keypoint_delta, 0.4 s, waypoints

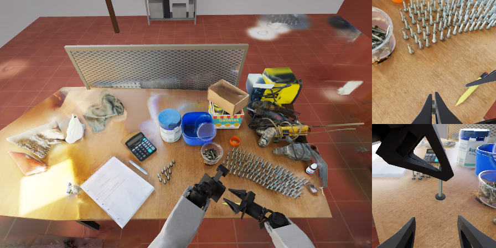R 182 837 276, -81 14 57, 57 1 82, 47. L 139 802 319, 50 70 50, 71 -1 -70, 3. Base. Camera 952, -1 77 64, 100 1 0

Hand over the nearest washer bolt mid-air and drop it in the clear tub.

R499501500504501506498501496 L499500500496501504502501498 B500500500
